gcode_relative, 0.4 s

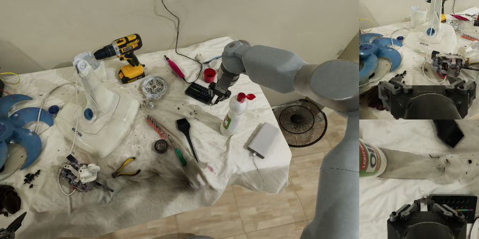R 630 -218 11, 11 14 -98, 63 76 18, 14. L 299 475 165, 75 -28 -60, -36 -93 -1, 102. Camera 95 33 846, 50 -10 -86, -19 -98 0

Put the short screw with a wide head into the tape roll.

T1 G91 G1 X0.3 Y0.2 Z-0.2 A0.0 B0.0 C0.0 S0.1
